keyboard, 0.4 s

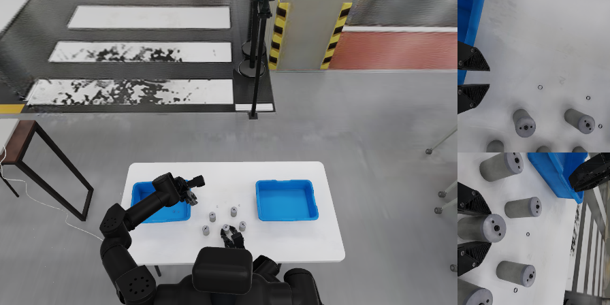R 9 1420 482, -38 47 80, 90 0 43, 35. L -160 1351 613, 32 94 10, 29 0 -96, 19. Camera 1458, 1 83 56, 100 -1 0

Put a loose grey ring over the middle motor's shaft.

R> f1 x7 L> d48 f6 w6 q8
